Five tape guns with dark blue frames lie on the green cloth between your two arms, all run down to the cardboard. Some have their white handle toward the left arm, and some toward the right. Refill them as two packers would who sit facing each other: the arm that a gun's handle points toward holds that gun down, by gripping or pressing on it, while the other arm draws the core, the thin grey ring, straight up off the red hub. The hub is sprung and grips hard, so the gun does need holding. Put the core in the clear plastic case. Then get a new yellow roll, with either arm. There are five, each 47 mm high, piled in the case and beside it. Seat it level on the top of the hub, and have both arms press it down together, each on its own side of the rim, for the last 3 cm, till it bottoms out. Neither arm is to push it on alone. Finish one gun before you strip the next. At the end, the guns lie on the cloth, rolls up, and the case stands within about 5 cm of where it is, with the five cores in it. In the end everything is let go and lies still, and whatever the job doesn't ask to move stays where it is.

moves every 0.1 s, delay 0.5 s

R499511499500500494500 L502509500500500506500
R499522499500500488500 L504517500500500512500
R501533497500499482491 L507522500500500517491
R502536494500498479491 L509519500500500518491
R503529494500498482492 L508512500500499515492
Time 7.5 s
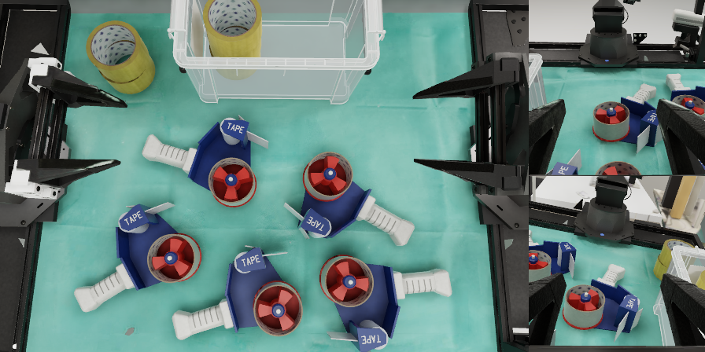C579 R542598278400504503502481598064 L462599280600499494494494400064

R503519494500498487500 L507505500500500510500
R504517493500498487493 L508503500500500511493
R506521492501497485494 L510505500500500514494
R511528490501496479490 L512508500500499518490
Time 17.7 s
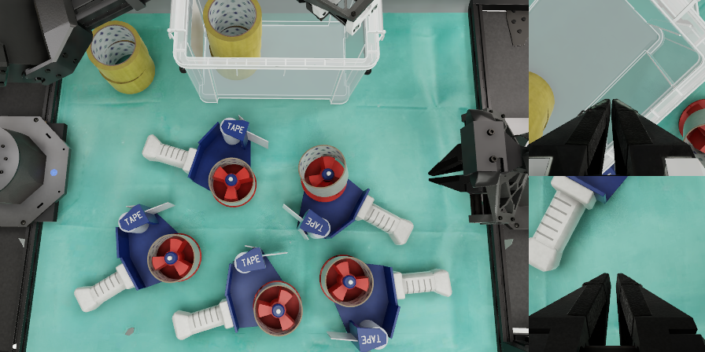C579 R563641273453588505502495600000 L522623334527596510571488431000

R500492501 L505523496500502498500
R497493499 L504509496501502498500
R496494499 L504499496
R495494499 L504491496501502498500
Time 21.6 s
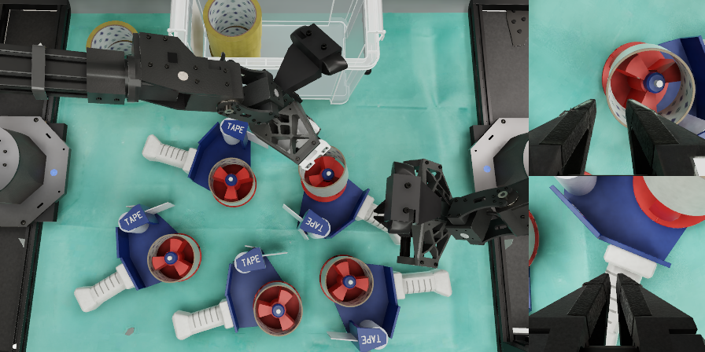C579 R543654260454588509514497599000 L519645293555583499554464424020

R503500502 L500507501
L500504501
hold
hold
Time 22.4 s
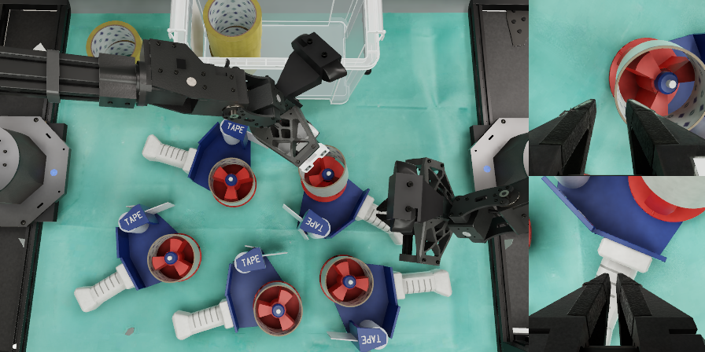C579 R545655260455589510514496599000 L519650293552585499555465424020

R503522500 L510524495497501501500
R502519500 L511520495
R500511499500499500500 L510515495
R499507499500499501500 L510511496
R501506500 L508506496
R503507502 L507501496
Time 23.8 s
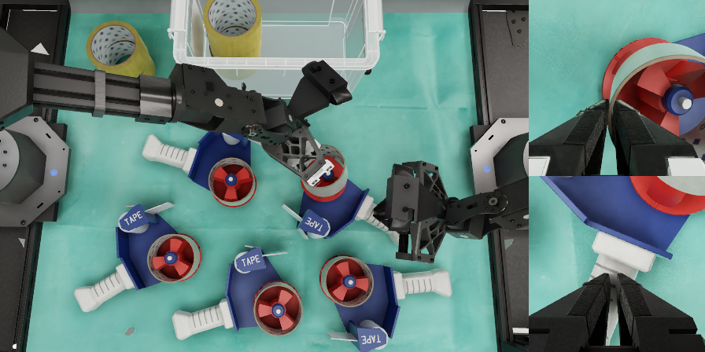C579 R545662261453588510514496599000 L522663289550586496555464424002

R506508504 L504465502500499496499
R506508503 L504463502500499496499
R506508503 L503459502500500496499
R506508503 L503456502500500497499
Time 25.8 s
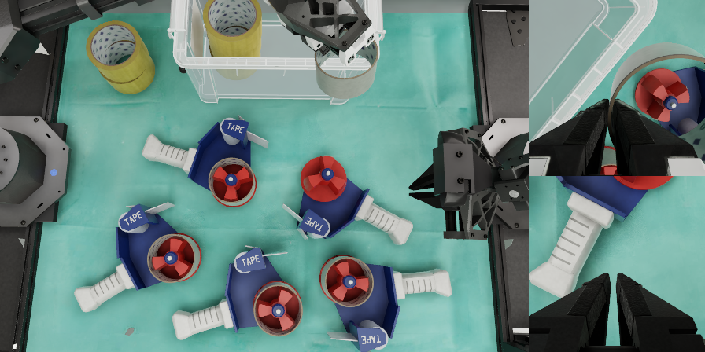C579 R557646269453588506504495600000 L522620319536593498565473429002

R509489510 L504532505502502505499
R509488510500499500500 L505538496501504506499
R505491507 L505530492501504503499
R500494503 L503524491500503502499
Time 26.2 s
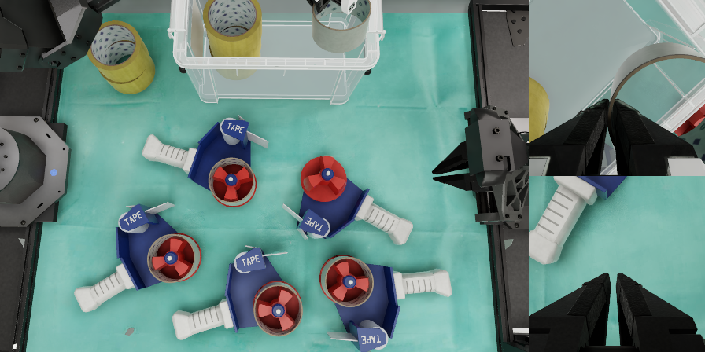C579 R564640274453588504500495600000 L521627338528596499572479434002

R496495500 L502510493
R495495500 L501501495
R495495500 L500497496
R495495500 L500496496
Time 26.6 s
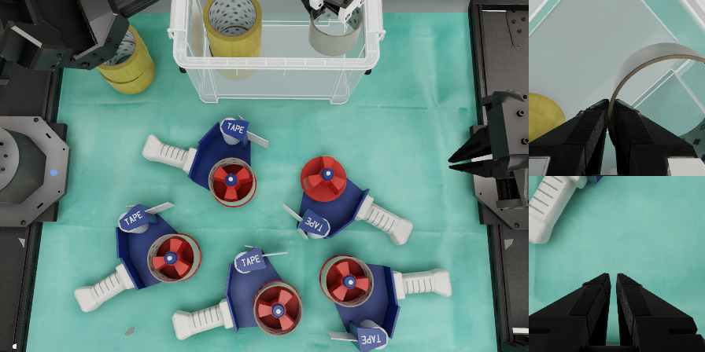C579 R569638277453588503498495600000 L522639342522598500572484432002

R496497500 L500496496
R498498501 L500496496
R498498501 L500496496
L500497497
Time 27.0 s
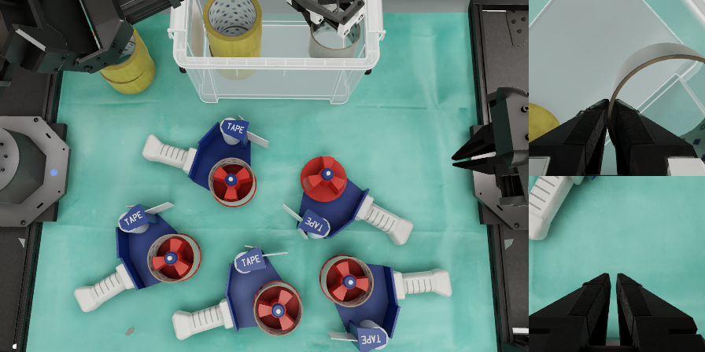C579 R569637278453588503498495600000 L523644341521598500571485431002

L500496498
L500496499
L500495500
L500495500
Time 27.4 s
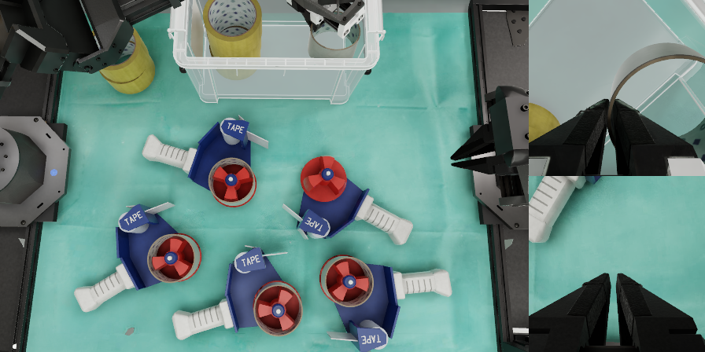C579 R568636278453588503498495600000 L522644341520598500571485431002

L500496500
L501495500
L501495500
L501497500
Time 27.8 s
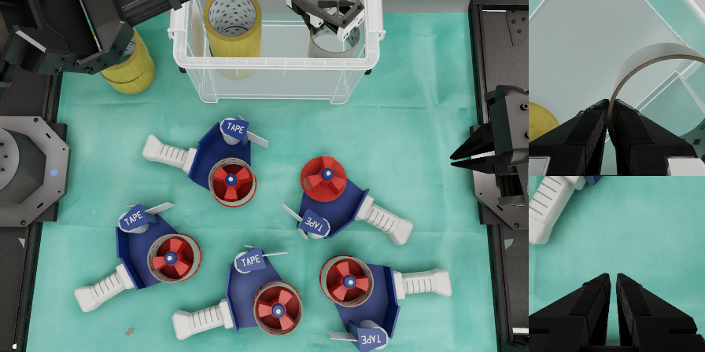C579 R568636278453588503498495600000 L522645340520598499571485431002

L501498500
hold
hold
L499513499
L498528499
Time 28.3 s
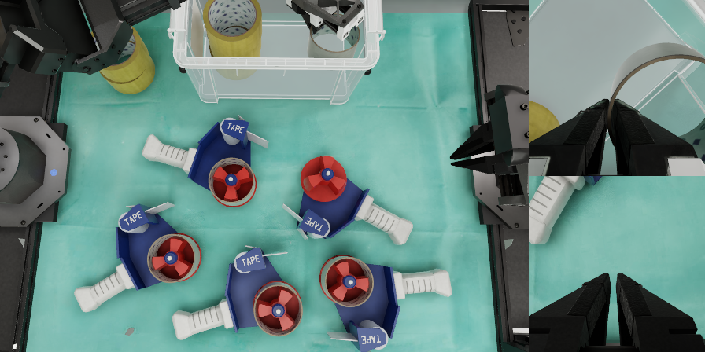C579 R568636278453588503498495600000 L522644340520598500571485431002

L497545498500500502499
L496556499499500503499
L497547498
L497540499
L496530498498500503499
L496525498498500503499
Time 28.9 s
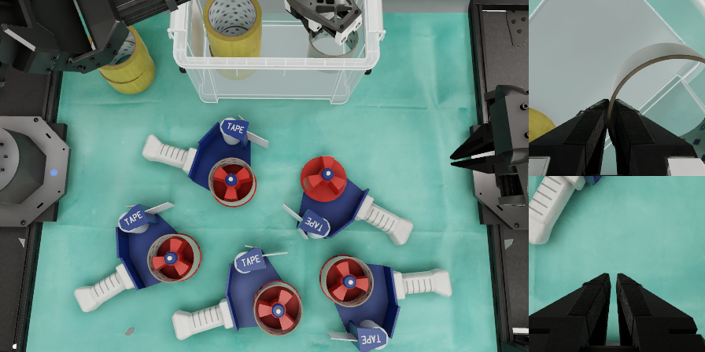C579 R568636278453588503498495600000 L522649340521598500571485431002

L496521498498500503520
L496519499499500504520
L496518499499500504515
L496518499498499503500
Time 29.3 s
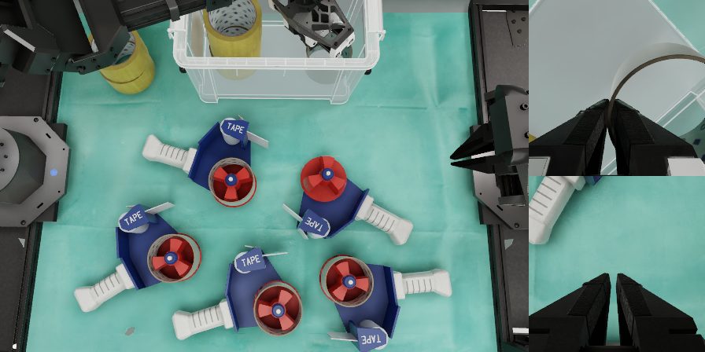C579 R568636278453588503498495600000 L522658340522598501570485431002

L497512500
L498508499
L498505500
L501486501501500500500
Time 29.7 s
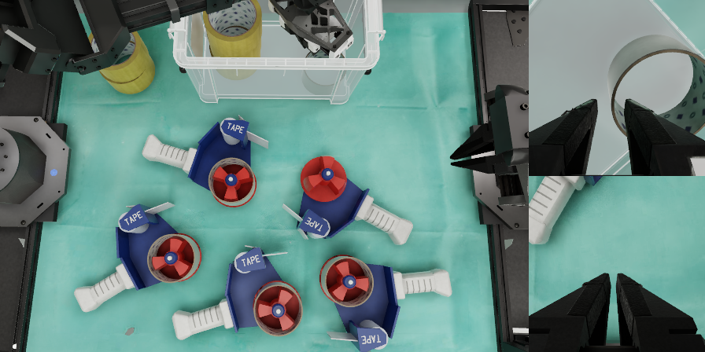C579 R568636278453588503498495600000 L522660340521598500570485431019

L503466502501500498500
L504447503502500497500
L505435502502500496500
L493433500503497497500
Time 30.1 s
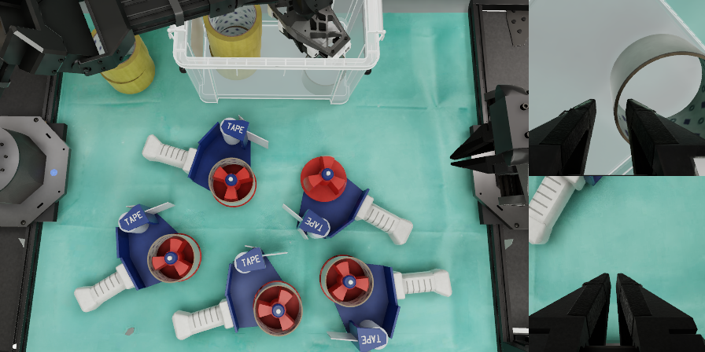C579 R568636278453588503498495600000 L522663339519598499571485431020

L481435498505495498500
L466436495507492499505
L455440493508489500505
L454447492509489500500
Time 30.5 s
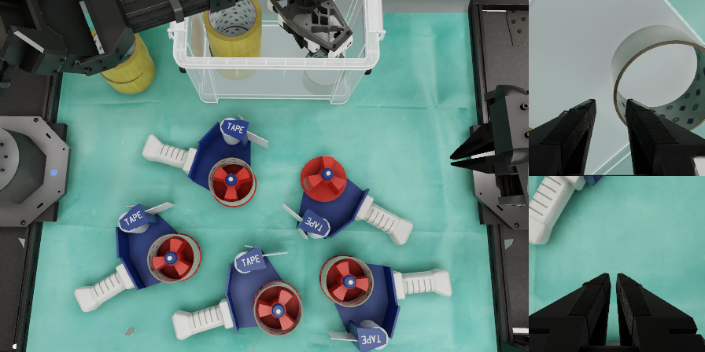C579 R568636278453588503498495600000 L521657339517598499571487431020

L457454493509491500500
L467473494507493500500
L476487496505495500500
L487500498503498499500
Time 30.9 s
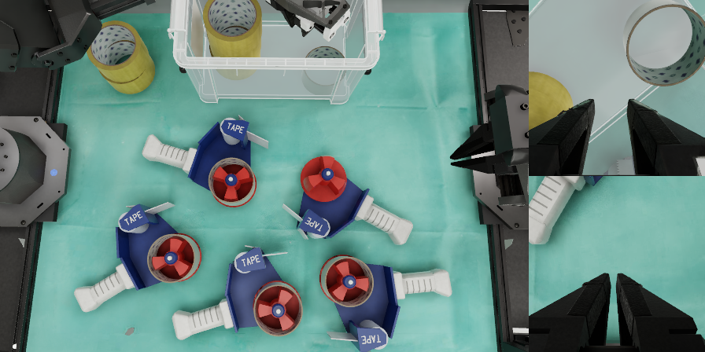C579 R568636278453588503498495600000 L513640339516599504576491436023

L494505499
L498502500
L500496500
L499493500
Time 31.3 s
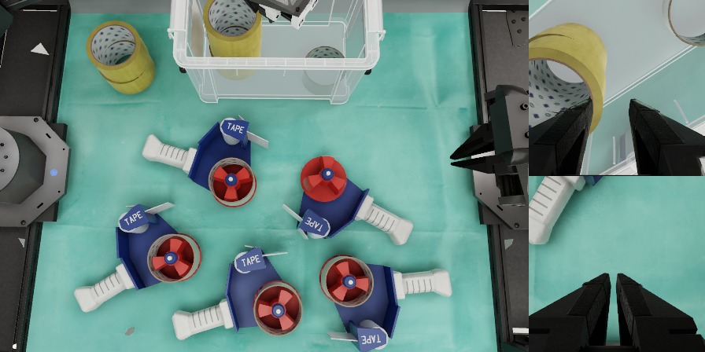C579 R568636278453588503498495600000 L500628337514598514583497444025

L499493500
L499493499
L500492500
L500494500
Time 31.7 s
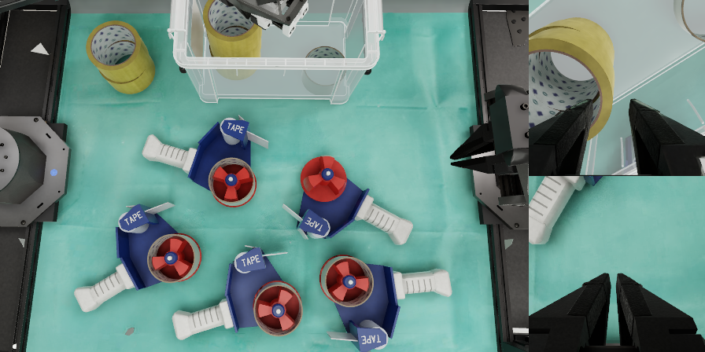C579 R568636278453588503498495600000 L498632336513598516583498444025

L500496500
L500497500
hold
hold
hold
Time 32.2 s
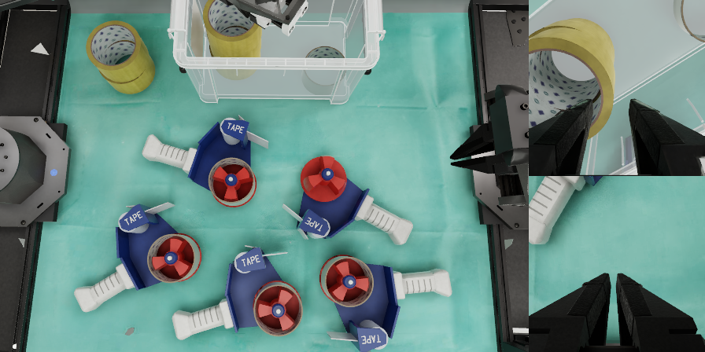C579 R568636278453588503498495600000 L498631336514598516583497445025

L498509500
L495519500
L496530501
L497537502500499502500
L498531502
L498526501
